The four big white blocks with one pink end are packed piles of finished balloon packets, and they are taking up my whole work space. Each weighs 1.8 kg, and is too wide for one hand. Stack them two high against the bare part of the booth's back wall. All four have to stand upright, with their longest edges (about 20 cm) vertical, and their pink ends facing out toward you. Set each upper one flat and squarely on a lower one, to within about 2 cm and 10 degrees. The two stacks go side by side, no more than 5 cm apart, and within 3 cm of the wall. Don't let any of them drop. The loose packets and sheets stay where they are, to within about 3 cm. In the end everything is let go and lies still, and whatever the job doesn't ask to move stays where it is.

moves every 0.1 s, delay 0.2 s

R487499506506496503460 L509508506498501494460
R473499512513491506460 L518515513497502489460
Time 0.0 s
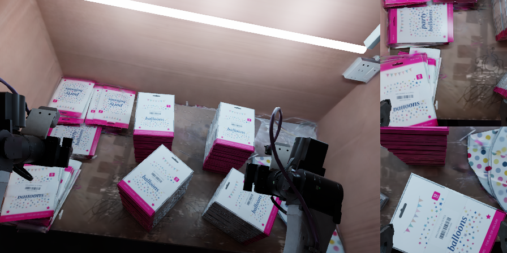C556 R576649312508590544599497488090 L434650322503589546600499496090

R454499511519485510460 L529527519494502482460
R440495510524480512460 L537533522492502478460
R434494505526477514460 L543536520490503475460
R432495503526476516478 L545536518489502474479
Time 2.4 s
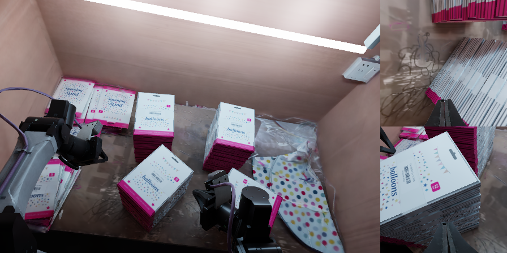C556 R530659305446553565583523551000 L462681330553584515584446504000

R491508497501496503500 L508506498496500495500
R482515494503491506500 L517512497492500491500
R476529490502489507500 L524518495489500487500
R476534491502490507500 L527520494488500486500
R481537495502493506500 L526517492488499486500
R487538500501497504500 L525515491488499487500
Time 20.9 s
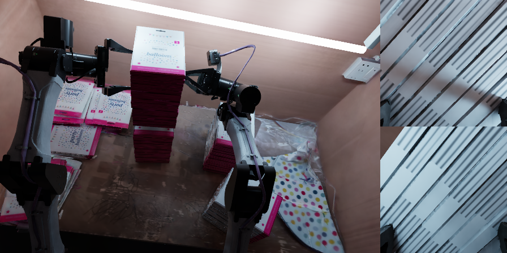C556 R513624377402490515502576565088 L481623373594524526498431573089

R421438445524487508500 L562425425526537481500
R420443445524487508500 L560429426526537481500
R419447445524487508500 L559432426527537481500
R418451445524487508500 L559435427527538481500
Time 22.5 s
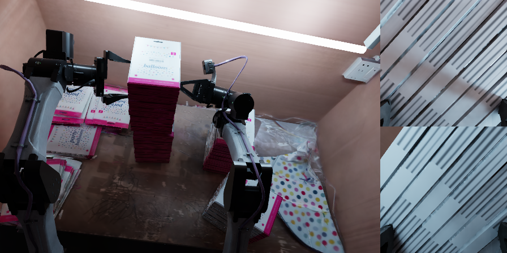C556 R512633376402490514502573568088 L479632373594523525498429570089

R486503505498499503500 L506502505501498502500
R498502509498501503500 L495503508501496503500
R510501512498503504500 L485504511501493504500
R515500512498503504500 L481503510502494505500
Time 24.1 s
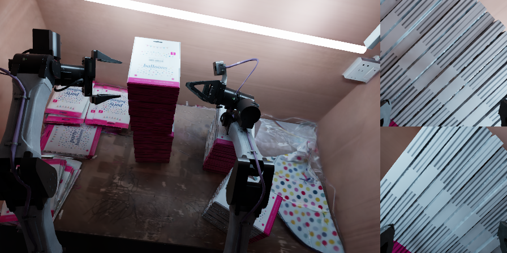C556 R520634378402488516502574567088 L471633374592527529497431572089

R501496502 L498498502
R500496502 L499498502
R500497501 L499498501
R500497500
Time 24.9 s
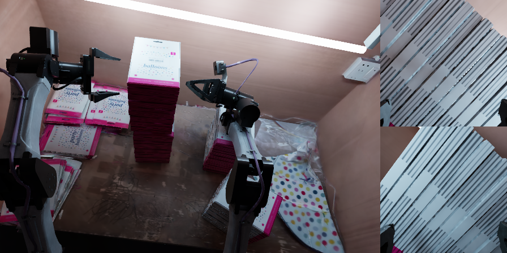C556 R520634380402487517502575566088 L470632374592526530497429570089

L500502501
L500502501
L500502501
hold
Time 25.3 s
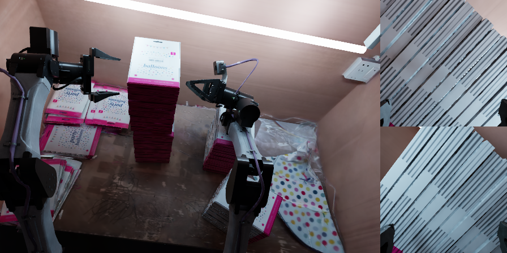C556 R520634380402487518502575567088 L470632375592526530497429570089

hold
hold
R499481493508502502460 L497502502505499503460
R498464487517505503460 L495504505511499506460
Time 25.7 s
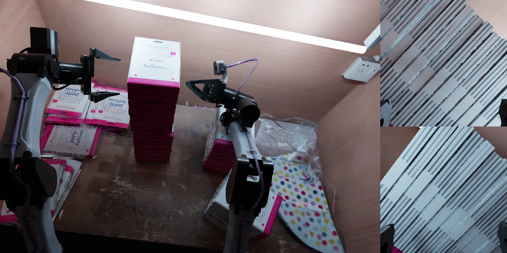C556 R520634380402487518502575567088 L470633375592527530497429570089

R496447480527508506460 L490517510516498510460
R494434474535511508460 L485528513518497514460
R490429467537512509460 L484529512520497516460
R487433463537511509478 L484521509524497517479
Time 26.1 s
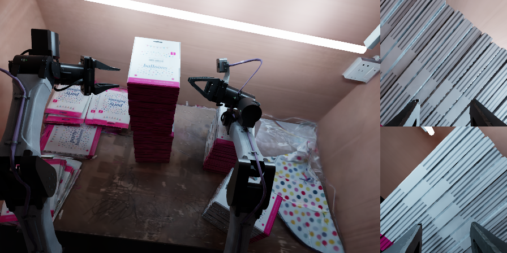C556 R520623377404479520503562579021 L468640378589531533502424565021

R484437457536511508500 L486513505527498518500
R482439453537511508500 L486509504530499520500
R475446447536511509500 L485514504534501524500
R469451443537512509500 L483524505537502528500
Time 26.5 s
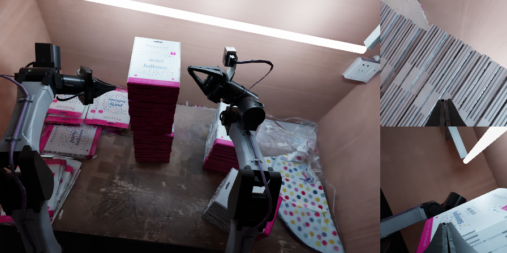C556 R515603364409464519508530595000 L464653380583539540514417553000

R464464441532510509500 L484532501537503530500
R463475442528509509500 L485533499537504531500
R466493453519508507500 L488528495535506530500
R468507464511507506500 L490523493534507529500
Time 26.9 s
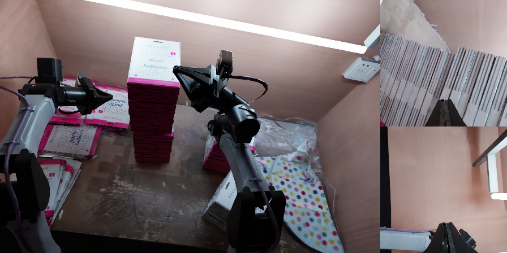C556 R504589344414451511513499599000 L460668379573549548538413531000

R475517478504505503500 L496515491527507523500
R479522488498503501500 L499512489520506517500
R489515496497502500500 L500500494515504511500
R495508499498502500500 L502492497512503507500
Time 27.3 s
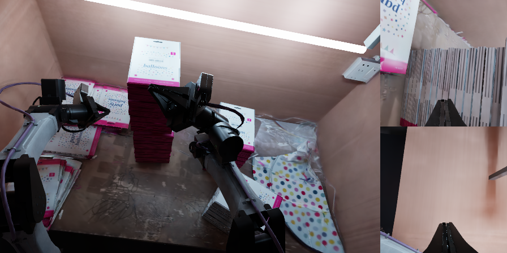C556 R494592334416446509516491598000 L457681374565555553558420512000

R500502498 L503487499510502504500
R500501497 L503486498508502503500
R500501497 L504487497506502502500
R500501496 L504488496505501502500
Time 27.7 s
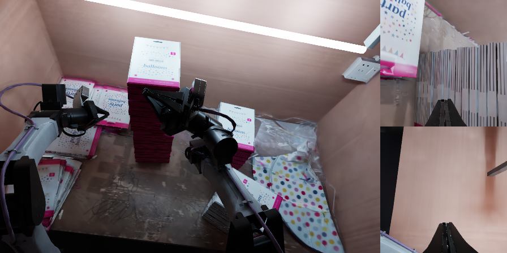C556 R493594334417446511518491598000 L456682375563555555562422507000

R500501496 L504489497504501501500
R499501498 L503493498
hold
L500503500
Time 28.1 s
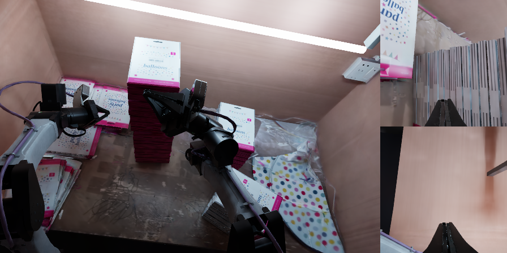C556 R493594333417446511518492598000 L457678374563553557563423502000

L500503500
L500503500
L500502500
L500502500
L500502500
L500502500
L499502500
L499502500
L500502500
L500502500
hold
L500502500
hold
L500502500
hold
R492514500497502500500 L500510497508503508500
R484527500495505500500 L500518494515506515500
R477548503489507498500 L503528486520510521500
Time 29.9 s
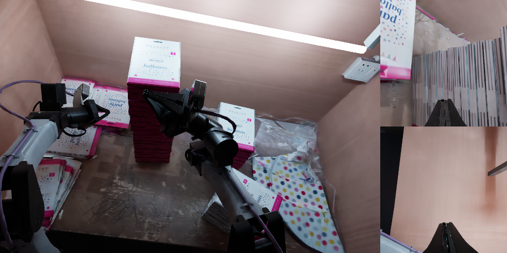C556 R493595333417446512518493598000 L457679374562553557564423501000

R476556504487509496500 L506523484524513524500
R482562509486511494500 L509516483526514523500
R485566513485513492500 L511512484525515521500
R492567515485514491500 L511512484523514518500
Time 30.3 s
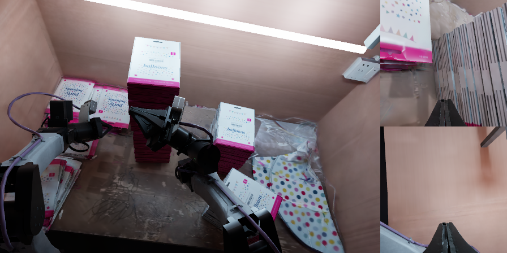C556 R483617335414455526523512597000 L459695365559559555576437486000

R495567515485514490500 L511511484521514517500
R500567515486515489500 L511510485519514515500
R503568515486515488500 L512508485518514515500
R507570514487515487500 L512507486518513513500
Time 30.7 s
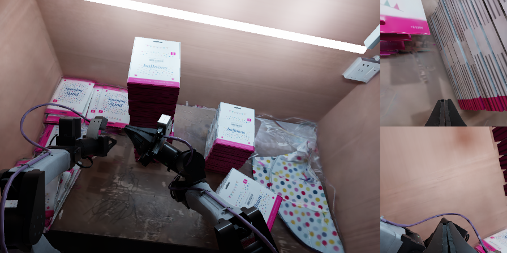C556 R480641338414473544537528589000 L464705356557562554582452467000

R509571514487515486500 L512508485516513512500
R512567512488515486500 L512508486515513511500
R514563511490514486500 L512507487515513511500
R517560510491514485500 L513506487515513510500
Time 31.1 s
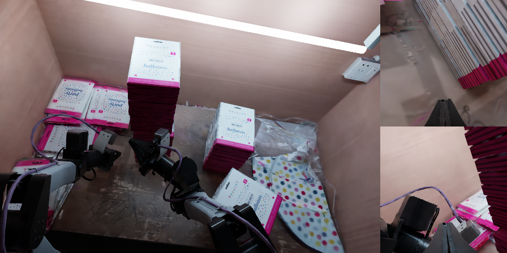C556 R483664341420495560554537576000 L468712349558564551581465452000

R519558509492514485500 L513506487515513510500
R523555508493514485500 L514502491517514509500
R525551507494514484500 L515500494518514509500
R529546507495515484500 L517495498521515509500
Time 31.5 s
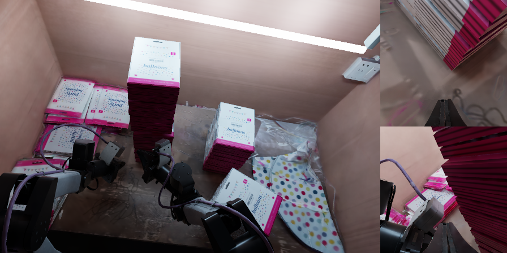C556 R489684343430516570570536562000 L472717342559565548576477439000

R533541507496516483500 L519492501523515509500
R537536507497517483500 L521487505526515509500
R539533507498518482500 L523483508528515509500
R537533507497515483500 L521486506525513508500
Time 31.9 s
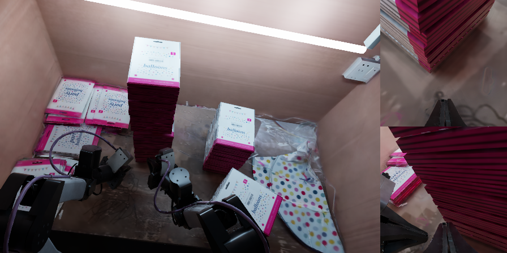C556 R498699343446533578584527547000 L478717341561561550566496425000

R533535506496513485500 L519490503520512507500
R522527511498508490500 L511497509513507504500
R512518516500505495500 L505502516508503503500
R505505521503503498500 L501503522506499501500
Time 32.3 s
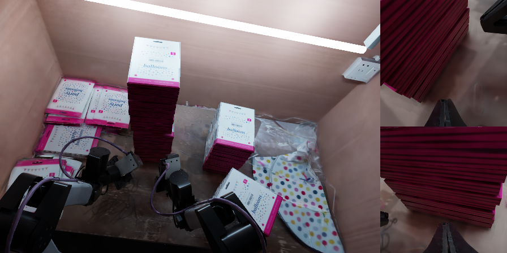C556 R508710344464545582593514533000 L484715342564556553555515418000

R500494526505502501500 L500497527507498500500
R502475532512504503500 L494474543517493500500
R507462535517507504500 L487455556525488501500
R508459535518507504500 L484449559526486500500
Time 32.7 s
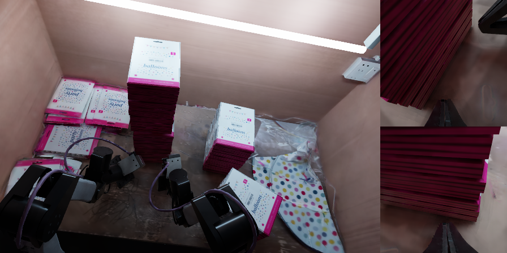C556 R509713348469547583595512529000 L484718346562556554555518418000

R507458536518507504500 L482451557524486500500
R505461538517505503500 L483453559522486498500
R505460543517505502500 L483454562522485497500
R505460547517504501500 L483454565521484496500
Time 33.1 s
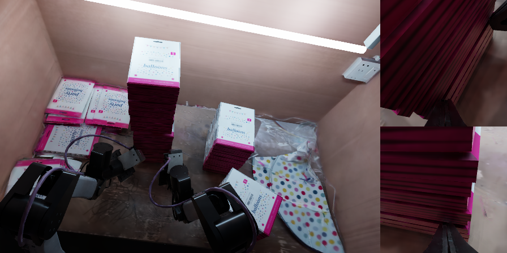C556 R511711352472543586596511526000 L484715351560553560557524421000

R505459547517504500500 L482454565520483495500
R504458547518503499500 L482454563519483494500
R504457547518502499500 L481454562519482494500
R504457547518502499500 L481455562518482494500
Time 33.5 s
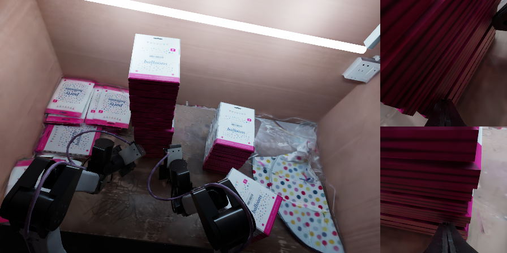C556 R511711358474543586596507526000 L483715357559552562560522424000

R503458546518502499500 L481457561517481494500
R503458545517501500500 L481458559516481493500
R503459545517501500500 L481459558516481493500
R503459545516501501500 L480460557515480493500
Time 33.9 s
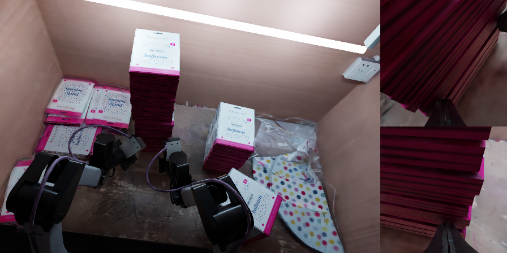C556 R510709365475542587596501527000 L483714363557550565566520428000

R500500500500500500500 L500500500500500500500
R500500500500500500500 L500500500500500500500
R501502493
R499492502503500502500 L498498501
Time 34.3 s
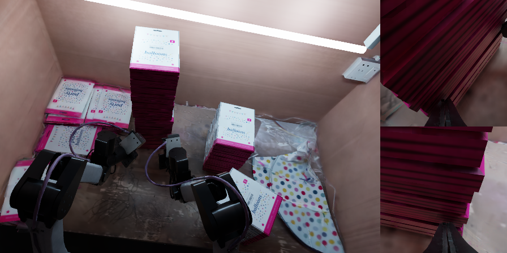C556 R512713365478546586597499525000 L483715365556549566569517429000

R497486506505499503500 L498498502
R496486506505499503500 L498498502
R496486506505499503500 L498498501
R486481508506493505500 L499501500498499499500
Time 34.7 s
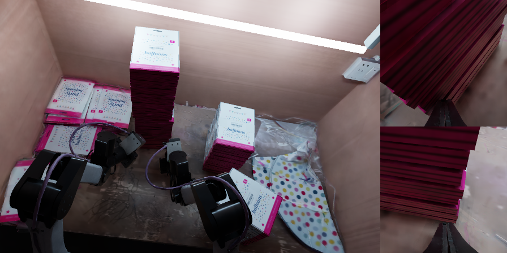C556 R513714364479548585597498525000 L483715365556549566569517429000

R475477510507487507500 L499504498496499499500
R483460524514492507500 L492488516504494499500
R494444537521499507500 L485471535513489499500
R502443540523503506500 L482463544516486498500
R507444541522504505500 L480456551519484497500
R506444545523504504500 L480456554518482496500
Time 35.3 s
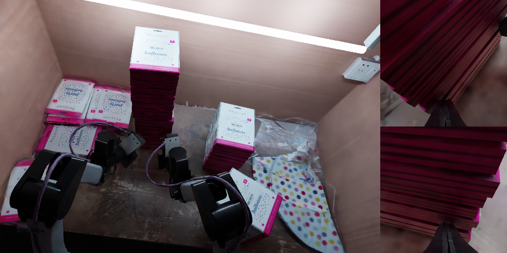C556 R509710367473543586595501530000 L483715365556550566569516430000

R506444548522504504500 L480457557517481495500
R506446549522504504500 L481459557516481494500
R506448547521503503500 L482461554515481493500
R506450546520503503500 L482463552514481493500
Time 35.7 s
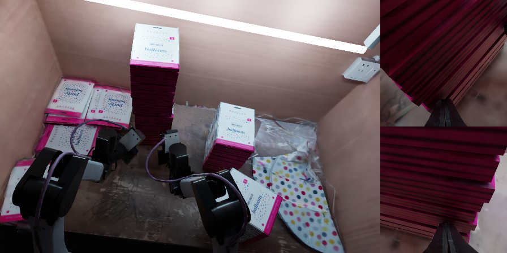C556 R509707372473540588596500529000 L482714370552548570574516435000

R506452544519503503500 L483465551513481492500
R506453543518503504500 L484466549512482493500
R506454542518503504500 L484468547512483493500
R506455538517503504500 L485469544512485495500
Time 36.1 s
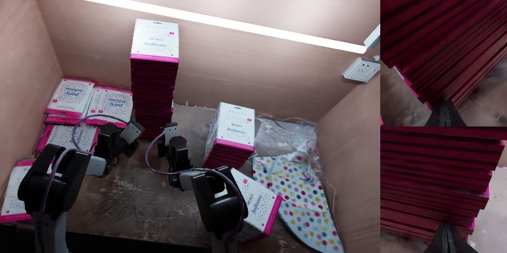C556 R508705379473537589596498529000 L481713377548546575580512441000

R506457535517503503500 L486470541512487496500
R507459530516503503500 L486471535511489497500
R507459528516503503500 L487471533512490498500
R502471521512500503500 L490480526508492498500
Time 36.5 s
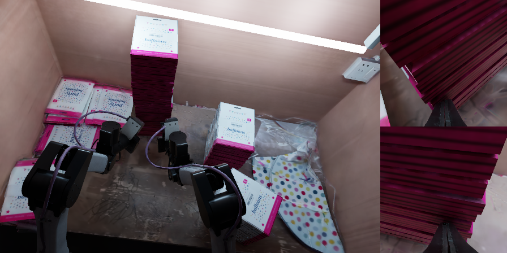C556 R508704382473536589596498529000 L480713380546545577583510445000

R497484515507498502500 L494490520504494499500
R491500501501494501500 L499502506499497499500
R485516487494491500500 L503513493493500499500
R485513480494491500500 L502510486493501499500
R487509474494491500500 L500506479494500499500
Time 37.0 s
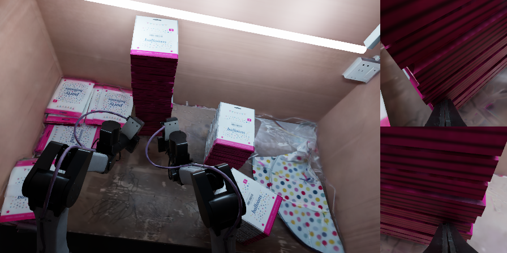C556 R508705382473536589596498529000 L481713380546545576583509445000

R490503479496493500500 L498503482495500500500
R492490490501495501500 L499494491
R493483500504496502500 L502486502
R494485501504497501500 L502488503
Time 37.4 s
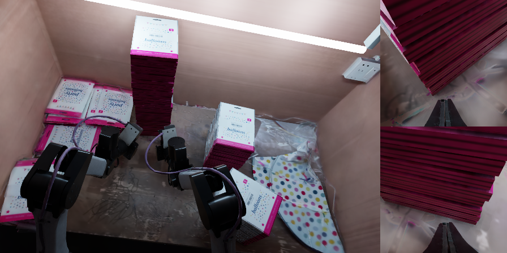C556 R506711376469544584594499534000 L479717374545551573583506445000

R495486501503497501500 L502489502
R495486501503497501500 L502489502
R495488501503497501500 L502490502
R497492500502498501500 L502492502
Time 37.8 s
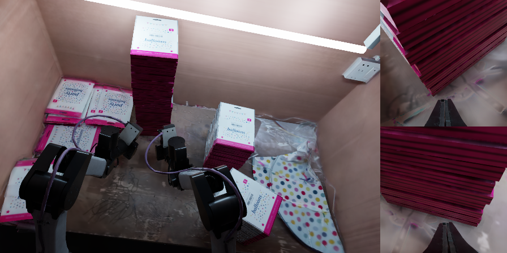C556 R505709376468543585594500535000 L479716375545551574583507445000

R498496500 L502496502
L502499501
L502499501
L502498502
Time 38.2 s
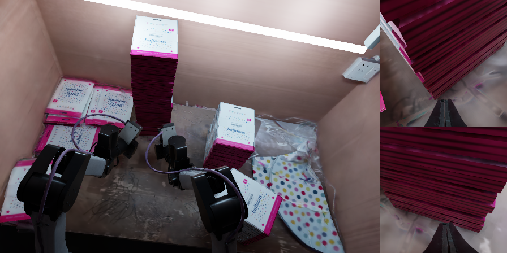C556 R505707376466542585593500537000 L479715375545550574583506445000

L502498502
L501498501
L501499500
hold
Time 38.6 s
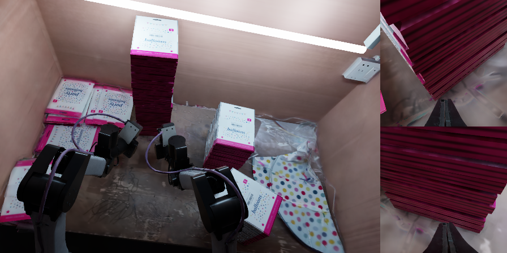C556 R504707376466541585593500537000 L479714375545549574583506445000

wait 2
R503487501500498501500 L510500495499504499500
R506472501501496502500 L519499490498509498500
R513457501501495503500 L527502484496513498500
R520451502501496503500 L531505479495516498500
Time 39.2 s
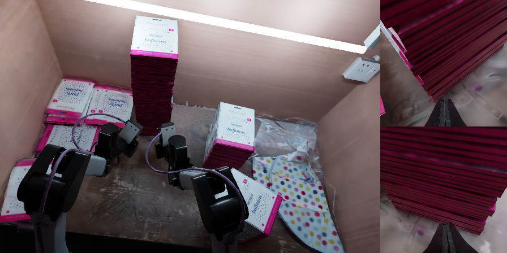C556 R504704376464540584592501539000 L481715374547550573582505443000

R525453503502497502500 L529503481496515498500
R523457504502498502500 L526501483497514499500
R521458505503498501500 L523498487498512499500
R521455507504499501500 L521496489499512499500
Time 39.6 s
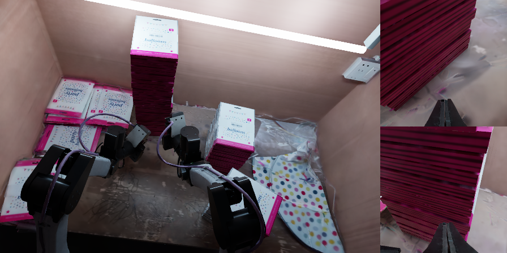C556 R511684377461531586591502541000 L491715369558551563574500432000

R525450509506500501500 L520495490500511499500
R528448509507501502500 L519495490500511499500
R532451507506502501500 L519496488499511499500
R534455506505503501500 L520497487499512499500
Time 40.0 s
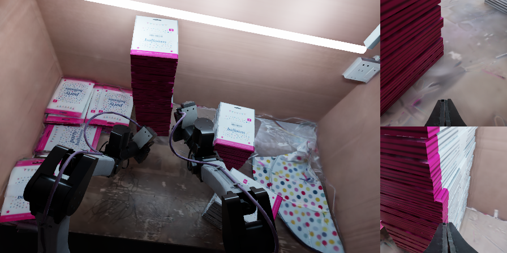C556 R518668379461523589591501540000 L497714367565551557567498426000

R540461505503504501500 L520498485498512500500
R546465504501505501500 L521500484498513500500
R559473501498508501500 L524501481497514499500
R568478499496511501500 L526501479497516499500
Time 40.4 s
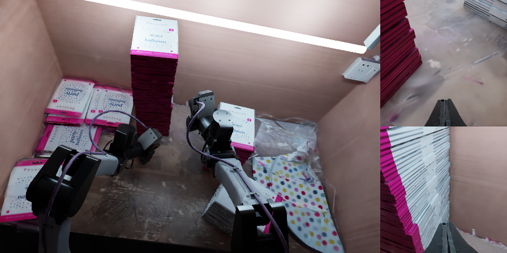C556 R531653381465515592593499536000 L503713364571551549559496419000

R577487494492513502500 L527501477497516499500
R582494491490515504500 L528502476496517499500
R583506486486515506500 L526506474495517499500
R581515482484516508500 L525509474494517499500
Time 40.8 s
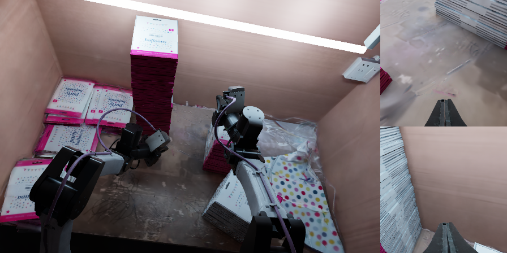C556 R556645380479517596598501521000 L512711359578550538547494412000

R577525476482516510500 L523512472493516500500
R574531471481516512500 L521516471492516500500
R569536464480516514500 L520518470492515501500
R565540460479516516500 L519518471491515501500
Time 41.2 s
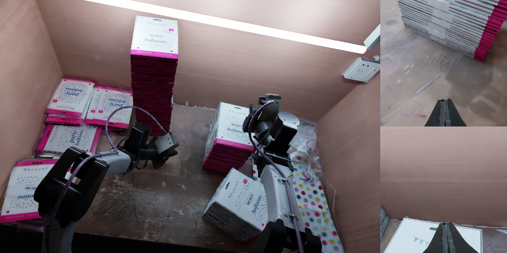C556 R583650373497530595600508501000 L521708353584548525533491406000

R557545454478515518500 L518517471491514501500
R551549450478515520500 L517517472491514500500
R541550449479514521500 L515518472491513500500
R533551449480513521500 L513519473491513501500
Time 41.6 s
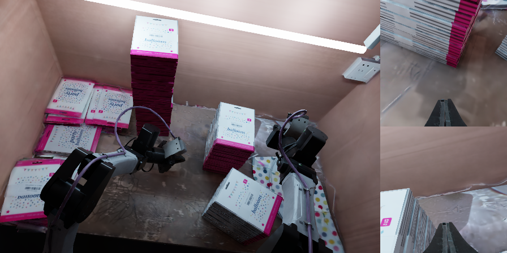C556 R606662360509548587596519479000 L528708347587548512521486403000

R522546456483510519500 L510517478493511501500
R515541463486508517500 L508515482494509501500
R505531476490505513500 L504515487495506501500
R499524487493502510500 L501516490495504501500
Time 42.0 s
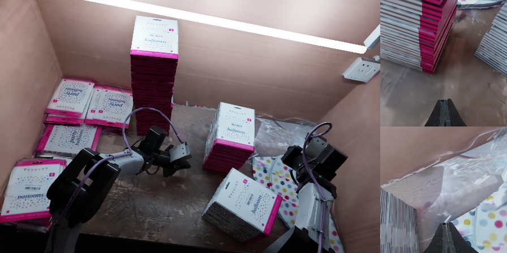C556 R618671346514561578589527463000 L532708341588548502512482402000

R496519493494501508500 L499517492496503501500
R497516495495500507500 L498516494496503501500
R497515496496500507500 L498517494496503501500
R498515496496500506500 L498517494496502501500
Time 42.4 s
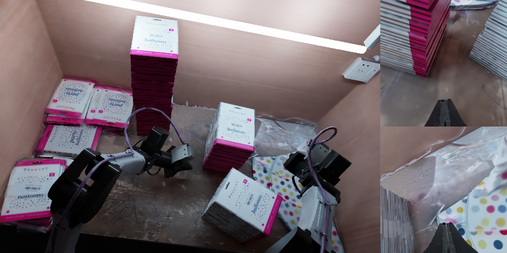C556 R619674344513563576587529461000 L533708340588548501510482402000

R498513498497500505500 L498514495497502501500
R500512498497501504500 L498507497
R501508499498501503500 L499502498
R501504499
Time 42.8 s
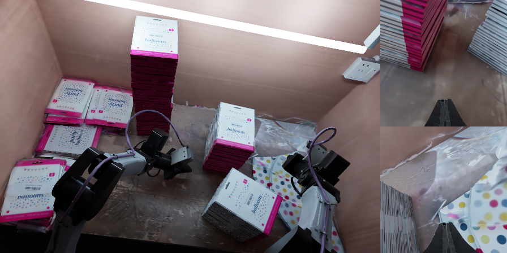C556 R618676343510566575586532460000 L533712339587548497509479403000

hold
R501498500
R501498501 L499502500
R501498501
